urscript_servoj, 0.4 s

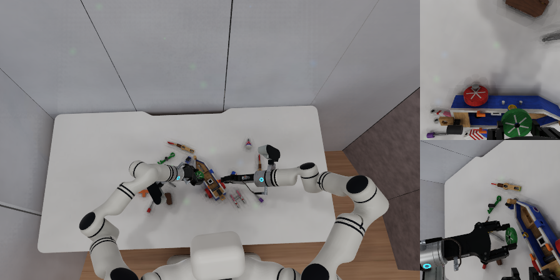R joints 61 69 -4 77 25 33 -50, 338 -44 160, 10 78 -61, 0 -61 -79, 18. L joints -41 -97 -63 -70 -74 58 31, 379 59 86, 15 -53 -84, 86 49 -16, 43. Camera 68 22 1350, 34 -1 -94, -3 -100 0
servoj([1.0676, 1.2076, -0.0651, 1.3465, 0.4408, 0.5823, -0.8808]) # right
rq_move(181) # right
servoj([-0.7079, -1.6995, -1.0931, -1.2286, -1.2908, 1.0206, 0.5336]) # left
rq_move(78) # left

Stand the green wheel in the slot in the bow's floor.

servoj([1.0676, 1.2076, -0.0651, 1.3450, 0.4408, 0.5823, -0.8791]) # right
rq_move(183) # right
servoj([-0.5975, -1.7520, -1.2137, -1.1623, -1.6334, 1.0208, 0.9901]) # left
rq_move(146) # left
